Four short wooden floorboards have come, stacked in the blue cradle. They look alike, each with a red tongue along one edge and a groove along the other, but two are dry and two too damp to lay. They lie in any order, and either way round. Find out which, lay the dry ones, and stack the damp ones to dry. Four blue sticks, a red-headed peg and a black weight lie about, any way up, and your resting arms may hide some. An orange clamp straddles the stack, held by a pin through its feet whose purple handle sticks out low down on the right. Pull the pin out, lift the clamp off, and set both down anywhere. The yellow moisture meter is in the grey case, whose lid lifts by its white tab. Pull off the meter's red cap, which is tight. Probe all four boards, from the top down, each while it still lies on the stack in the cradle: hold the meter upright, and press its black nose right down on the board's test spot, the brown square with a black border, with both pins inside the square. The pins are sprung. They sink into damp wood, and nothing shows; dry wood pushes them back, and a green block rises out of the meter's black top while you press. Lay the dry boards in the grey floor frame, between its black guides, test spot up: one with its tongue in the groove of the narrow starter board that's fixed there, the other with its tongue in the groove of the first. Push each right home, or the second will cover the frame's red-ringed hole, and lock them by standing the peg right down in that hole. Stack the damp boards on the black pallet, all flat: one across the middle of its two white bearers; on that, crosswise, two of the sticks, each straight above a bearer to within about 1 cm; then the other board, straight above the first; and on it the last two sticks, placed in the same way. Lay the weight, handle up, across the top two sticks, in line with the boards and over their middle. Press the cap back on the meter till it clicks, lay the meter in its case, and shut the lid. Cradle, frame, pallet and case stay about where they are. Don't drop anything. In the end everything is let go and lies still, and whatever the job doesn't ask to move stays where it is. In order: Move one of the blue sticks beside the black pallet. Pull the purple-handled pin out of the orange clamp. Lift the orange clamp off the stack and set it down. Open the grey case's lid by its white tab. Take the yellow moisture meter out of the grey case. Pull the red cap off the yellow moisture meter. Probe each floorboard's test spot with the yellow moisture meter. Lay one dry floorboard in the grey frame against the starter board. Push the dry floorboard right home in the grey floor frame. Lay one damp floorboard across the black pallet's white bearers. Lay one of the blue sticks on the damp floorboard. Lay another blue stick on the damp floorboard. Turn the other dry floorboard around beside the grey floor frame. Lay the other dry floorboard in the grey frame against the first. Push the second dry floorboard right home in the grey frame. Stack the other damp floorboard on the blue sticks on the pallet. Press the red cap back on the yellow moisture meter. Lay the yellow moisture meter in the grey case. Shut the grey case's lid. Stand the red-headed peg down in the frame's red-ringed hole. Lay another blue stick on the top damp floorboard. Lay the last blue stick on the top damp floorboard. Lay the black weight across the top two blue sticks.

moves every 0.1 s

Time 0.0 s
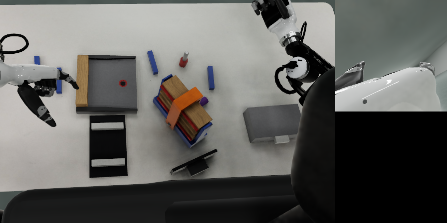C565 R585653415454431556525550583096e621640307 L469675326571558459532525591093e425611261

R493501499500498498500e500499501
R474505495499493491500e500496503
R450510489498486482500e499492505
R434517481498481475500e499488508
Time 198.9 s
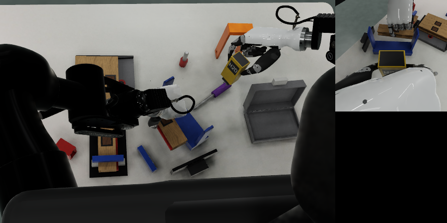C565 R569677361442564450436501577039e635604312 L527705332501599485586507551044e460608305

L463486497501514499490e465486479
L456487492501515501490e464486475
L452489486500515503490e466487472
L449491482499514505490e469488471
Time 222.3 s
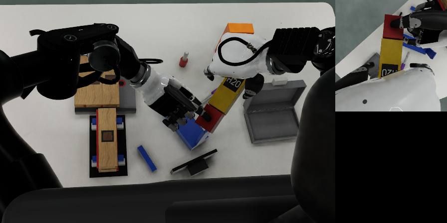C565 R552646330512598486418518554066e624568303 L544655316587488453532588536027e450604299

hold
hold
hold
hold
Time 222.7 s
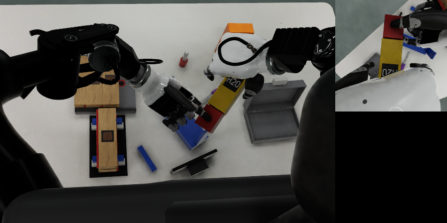C565 R552646330513598486418518554066e624568303 L544655316587488453532588536027e450604299

hold
R502501501499501502500
R504503502497501503500
R504504501497501503500
R502502501499501502460
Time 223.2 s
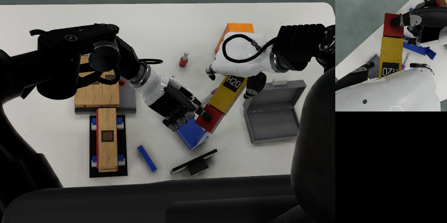C565 R553646330509598484418517555057e626570303 L544655316587488453532588536027e450604299

R501501500500500500460
R501501499500500500460
R501501499499500500467
R501501499499500500467
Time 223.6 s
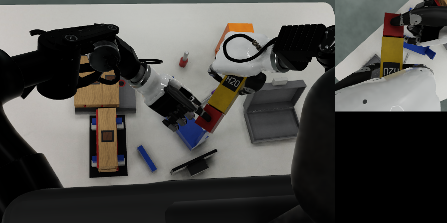C565 R553646330509598484418517555039e627570303 L544655316587488453532588536027e450604299

R501501499500500500467
hold
hold
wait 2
L500499500500500500539
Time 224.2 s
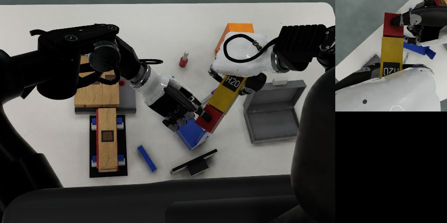C565 R553647330509598484418516555039e627570303 L545655316587488453532588536029e450604299

L500499500500500500539
L499500500500500500526
R498498501 L499501500500500500506
R498498501
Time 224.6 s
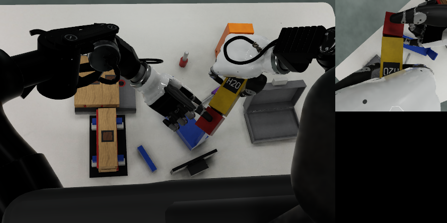C565 R554647330509598483418517555039e627570302 L545655316587487453532588536055e450604299

R499498502
R499498501
R505497501
R510495500
R510497499
R511497500 Le506487502
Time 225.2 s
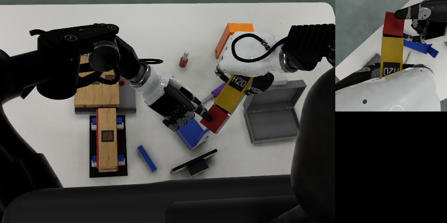C565 R557645330509598484418516555039e630570301 L544656316587487453532588536055e450603299

R514497500 Le507485503
R515496500 L503496501
R515496499
R514496499 L499503499
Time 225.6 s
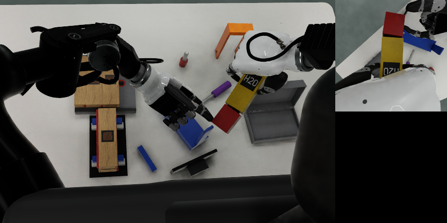C565 R562644330509598484418516555039e636570298 L545655316587487453532587536055e451601299

R511497500 Le507488502
R511499501 Le507487502
R511500501 L502496500
R511500500
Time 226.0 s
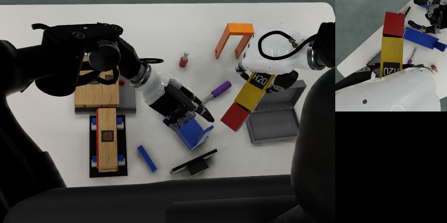C565 R566643331509598484418516555039e639571295 L545655316587487453532587536055e453598300

R510501500
R509501500
R509501500
R508501500 Le505493501
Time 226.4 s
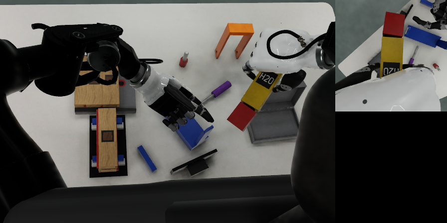C565 R569642331509598484418516555039e642571293 L544655316587487453532588536055e453598300

R507501500e502496495 Le505493501
R506502499e501496495
R505500500
R505500500
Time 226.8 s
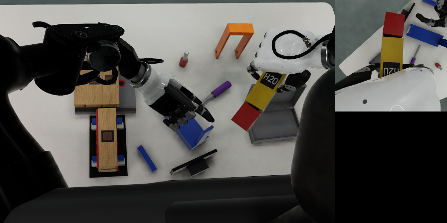C565 R571643331509598484418516555039e643571292 L545655316587487453532587536055e454596300

R504500500
R504500500
R504501500
R505501500
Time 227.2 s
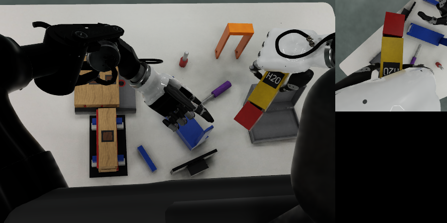C565 R573642332509598484418516555039e644571291 L544655316587487453532588536055e454596300

R505501500
R505501500
R505501500
R505501500
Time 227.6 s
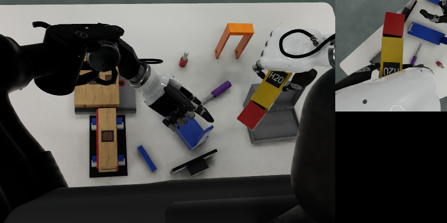C565 R574642332509598484418516555039e645571290 L544655316587487453532588536055e454596300

R505502500
R505502500
R503502500
hold
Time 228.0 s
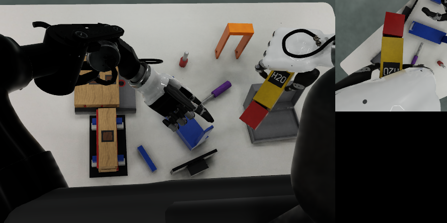C565 R575642332509598484418516555039e646572289 L544655316587487453532588536055e454596300

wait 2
R500503500499501501490e500501501
R499507503497502504490e502504502
R499513508496504507490e504509504
R501520512495507510490e507513505
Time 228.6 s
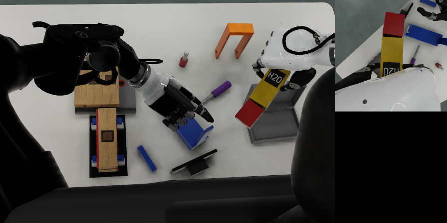C565 R574646334500598480419512557039e647574290 L544655316587487453532588536055e454596300

R504526515494510512490e509517505
R508531518493513514490e510520504
R514537520493515515490e511522503
R522542519494516514490e512524501
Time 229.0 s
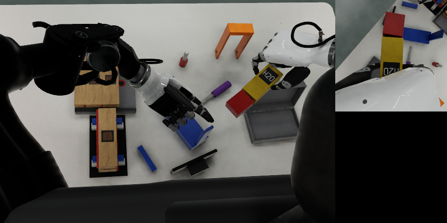C565 R578659343475594475429500571039e651582292 L544655316587487453532588536055e454596300

R530546516495518512490e513524498
R537549512496519510490e513524496
R543550508497519508490e512523494
R548549502498518506490e511521492
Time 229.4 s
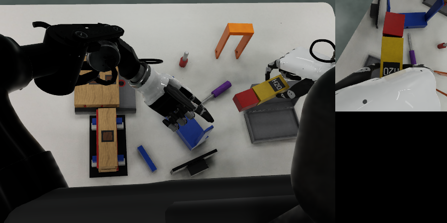C565 R590675348457588480448494585039e656591290 L544655316587487453532588536056e454596300

R550546496498517504490e510518491
R549542490499516502490e509515490
R544536487499513500490e508513491
R538529485499510499490e506510492
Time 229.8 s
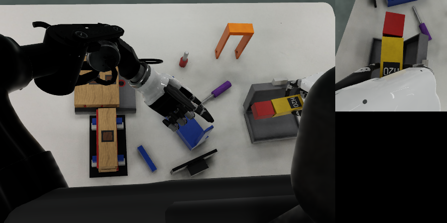C565 R611693345450586491469492595039e660598287 L544655316587487453532588536056e454596300

R529520488500508499490e505507493
R518512492500505500490e503504496
R508505496e501502498
R502501499
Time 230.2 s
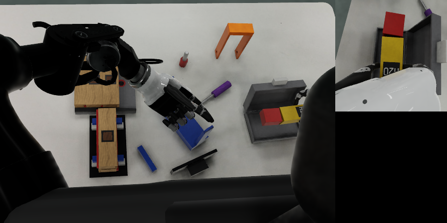C565 R617697342450586494475492597039e661599285 L544655316587487453532588536056e454596300

hold
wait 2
R500506500
R500512501
R498524500499499501490
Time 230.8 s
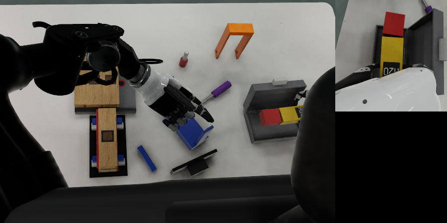C565 R618701343449586494475492597039e660602287 L544655316587487453532588536056e454596300

R497533499499499502490
R497533498
R497528498499500502490e497527503
R495515499e501518497
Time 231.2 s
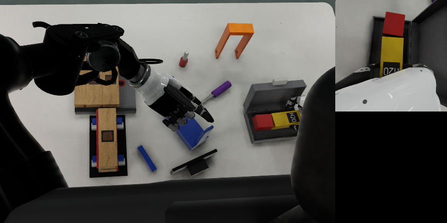C565 R618712343447585494475492597039e658611290 L544655316587487453532588536056e454596300

R494507496
R493502498
R492501497
R494500498
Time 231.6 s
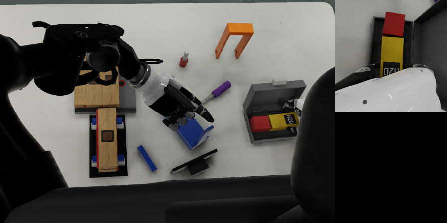C565 R616713342447585494476492597039e658613289 L544655316587487453532588536056e454596300

R496500499e503504494
R498500500e504505492
R502501499
R505501499
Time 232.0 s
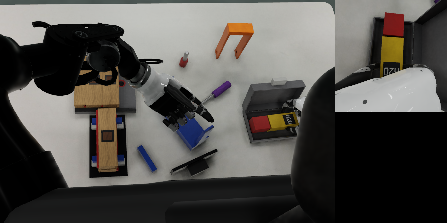C565 R616713342447585494475492597039e659614288 L544655316587487453532588536056e454596300

R505500500
R503501501
R500503500
R498503500e502506495
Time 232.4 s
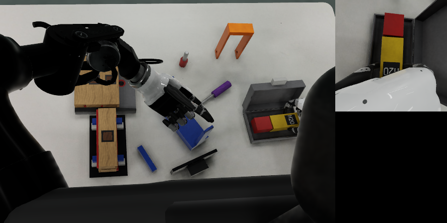C565 R617713342447585494475492597039e659614287 L544655316587487453532588536056e454596300

R497503500e502507494
R500503498500500500526
R501503498500500499526
R501503498499500499521
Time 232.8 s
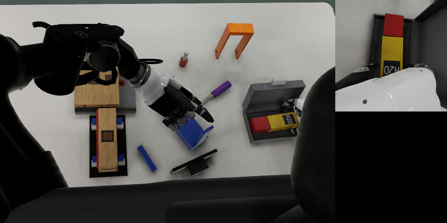C565 R617714343448585494475491596052e660616286 L544655316587487453532588536056e454596300

R499502498499500500506
R499501499
hold
hold
R500495499
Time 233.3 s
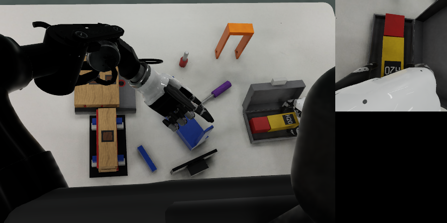C565 R616714342447585494475492597053e660615286 L544655316587487453532588536056e454596300

R500489498
R501477499
R502469499
R503464501
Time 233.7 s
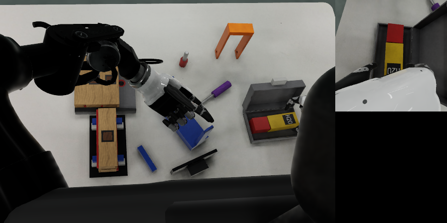C565 R616705341447585493475493597053e662608283 L544655316587487453532588536056e454596300

R502463502
R501462502
R501462502
R502462503
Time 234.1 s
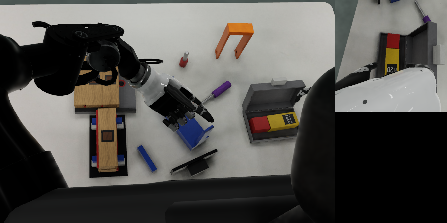C565 R617690341448585493475493597053e664599276 L544655316587487453532588536056e454596300

R501463503
R500472502
R500481502
R500490501
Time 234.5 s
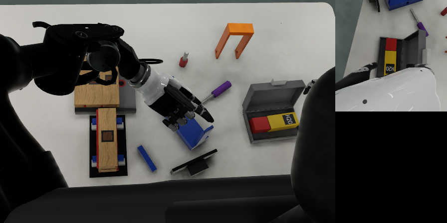C565 R617681341448585493475492597053e665594271 L544655316587487453532588536056e454596300

R500495501
R499498500
R499498500
R499498500
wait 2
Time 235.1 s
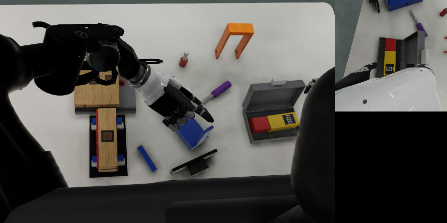C565 R617680341447585493475492597053e665594272 L544655316587487453532588536056e454596300

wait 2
R497501502500497499500e499502504
R490505507500489496500e497505515
R482510514501480492500e492508530
R478512521501473488500e485508541
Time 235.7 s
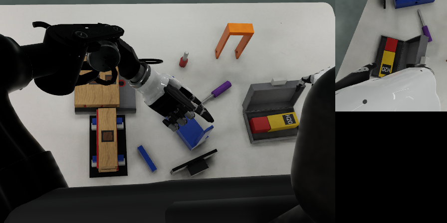C565 R612683344458589484455495589053e662595279 L544655316587487453532588536056e454596300

R480509526500469483500e477504549
R486503532501470478500e469497550
R493495538503473475500e464490546
R498487539503478475500e462486539
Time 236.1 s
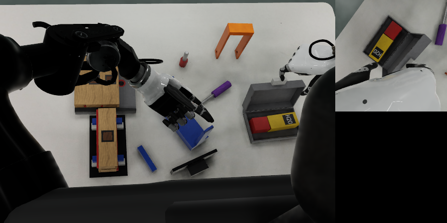C565 R610684357498597474425516564053e651594297 L544655316587487453532588536056e454596300

R501483534503484478500e467485528
R501486523503491486500e478489516
R499494510502496495500e491495506
R500499502
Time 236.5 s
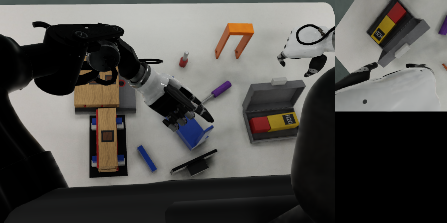C565 R610680365516596478421526556054e643590303 L544655316587487453532588536056e454596300

hold
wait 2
R500506500
R500512500
R500520500
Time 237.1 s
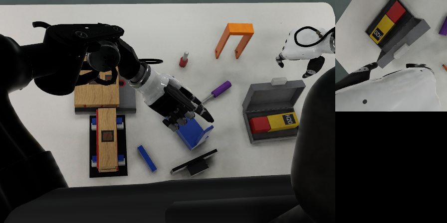C565 R609681365516596478421526556054e643591304 L544655316587487453532588536056e454596300

R500523500
R499524498
R500524498
R501515492
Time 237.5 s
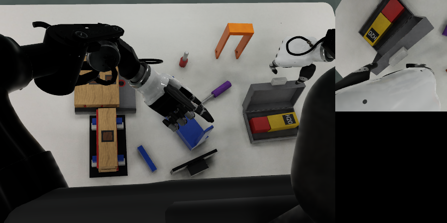C565 R609690365516596478421526556054e642596306 L544655316587487453532588536056e454596300

R503505486
R504499482
R505496483
R506495479
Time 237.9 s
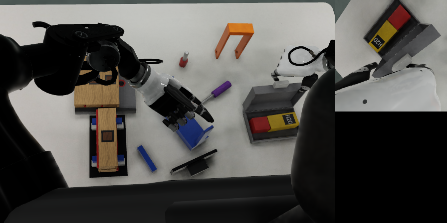C565 R610691358517596478421526556054e645594303 L544655316587487453532588536056e454596300

R506494477
R506495477
R506496477
R506499476
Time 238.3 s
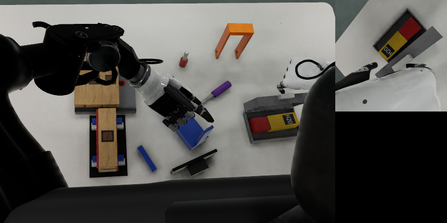C565 R612689348517596478421526555054e651591296 L544655316587487453532588536056e454596300

R506502476
R506505476
R505507476
R505510476
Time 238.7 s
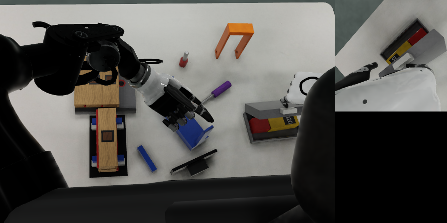C565 R614691338517596479421526556054e655590291 L544655316587487453532588536056e454596300

R505512477
R505514478
R505516479
R504518480
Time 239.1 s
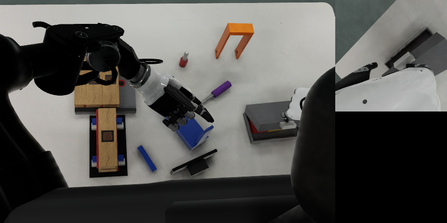C565 R615696330517596479421526556054e657592289 L544655316587487453532588536056e454596300

R504520481
R503519485
R501518487
R501515491
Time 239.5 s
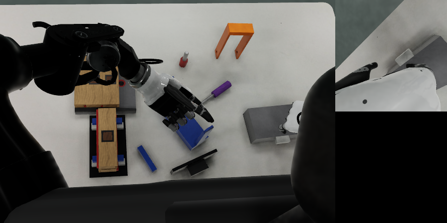C565 R616703325516596478421526556054e657594290 L544655316587487453532588536056e454596300

R502513493
R502501496
R501490498
R500481500
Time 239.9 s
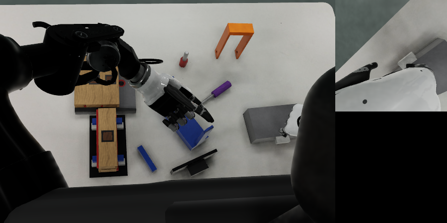C565 R616703324517596478421527555054e657595290 L544655316587487453532588536056e454596300

R500477501
R500481502
R500488502
R500494500
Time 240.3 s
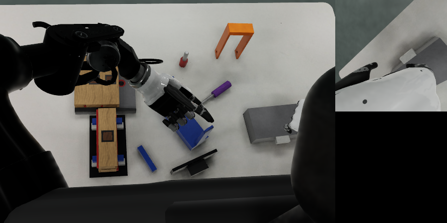C565 R617696324517596478421527556054e659591285 L544655316587487453532588536056e454596300

R500498500
hold
hold
R499500505e499501503
R495500517502501500500e496503509
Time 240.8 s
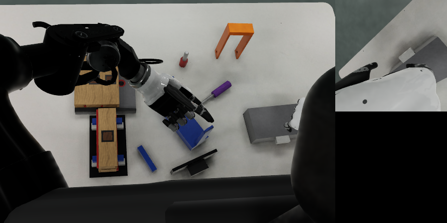C565 R616695326516596479421526556054e658591286 L544655316587487453532588536056e454596300

R489500534505503500500e492507517
R481499548508504502500e487511524
R470497559509504505500e483516529
R457495566510506507500e478521533
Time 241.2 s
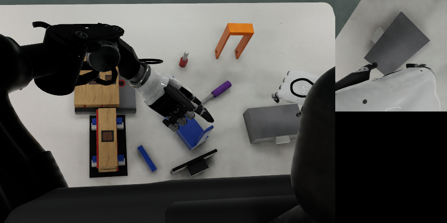C565 R607694348511599489425515564054e653596296 L544655316587487453532588536056e454596300

R445494568510509511500e473526535
R434492563508510515500e468531533
R428491558506513518500e465535530
R425492550502515521500e461538526
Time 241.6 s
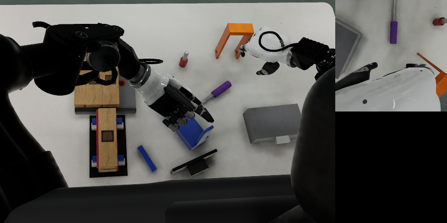C565 R580689375486599501438491578054e640609308 L544655316587487453532588536056e454596300

R427495539498517522500e459540520
R433499529495518523500e459539514
R440504518491518523500e460537508
R450509511488518521500e463534503
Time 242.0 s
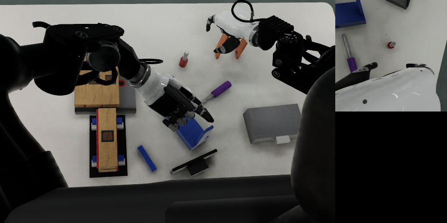C565 R555687387455589501466481592054e624623314 L544655316587487453532588536056e454596300

R459513504487516518500e466530500
R468516498488514514500e472524497
R477514496490510510500e479517497
R486510496493506506500e487510498
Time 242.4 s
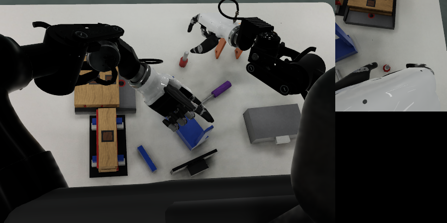C565 R543691388439579498485491599054e614632313 L544655316587487453532588536056e454596300

R496506498497503503500e495505499
R500503499
R501502499
R501502499
R501502499
hold
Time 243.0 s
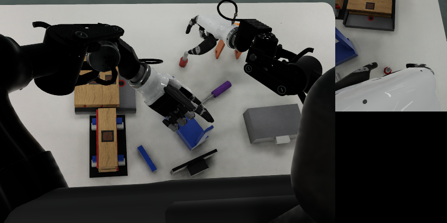C565 R542692387438578498487492599054e613633313 L544655316587487453532588536056e454596300

hold
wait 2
R500505500500499499496
R500509500
R499518500500498500489
